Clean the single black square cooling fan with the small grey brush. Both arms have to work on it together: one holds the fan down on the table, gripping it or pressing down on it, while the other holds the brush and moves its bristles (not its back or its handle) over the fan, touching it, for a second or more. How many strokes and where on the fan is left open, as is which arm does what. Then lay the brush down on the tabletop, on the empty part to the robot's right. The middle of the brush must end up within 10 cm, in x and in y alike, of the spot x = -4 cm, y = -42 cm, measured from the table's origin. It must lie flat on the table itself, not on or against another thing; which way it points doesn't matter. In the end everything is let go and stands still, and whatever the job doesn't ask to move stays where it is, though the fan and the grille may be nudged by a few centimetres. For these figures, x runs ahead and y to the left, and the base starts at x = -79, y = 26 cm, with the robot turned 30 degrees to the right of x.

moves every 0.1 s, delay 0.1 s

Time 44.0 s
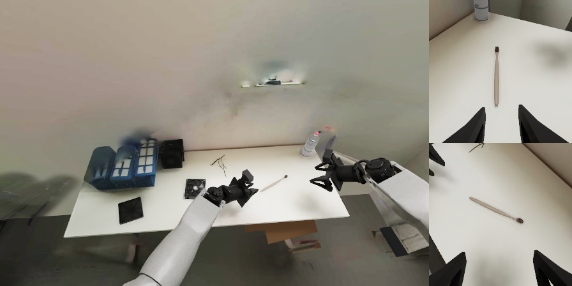C551 R594682355442571540556499583065e642621228 L541702352581543541548493413032e451650236 E500551

hold
hold
hold
hold
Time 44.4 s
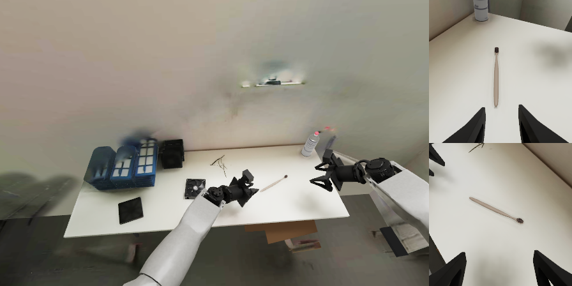C551 R594682355442571540556499583065e642621228 L541702352581543541548493413032e451650236 E500551

hold
hold
hold
hold
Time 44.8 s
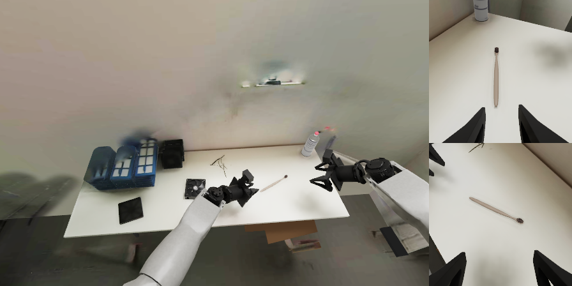C551 R594682355442571540556499583065e642621228 L541702352581543541548493413032e451650236 E500551

hold
hold
hold
hold
